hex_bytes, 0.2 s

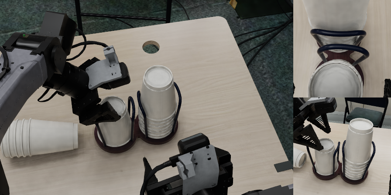R 45 564 263, -34 28 90, 93 -1 36, 94. L -76 668 439, 60 79 12, 21 -1 -98, 84. Camera 819, 0 83 56, 100 0 0

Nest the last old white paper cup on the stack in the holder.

8008008008008008000008008008008008008001A0
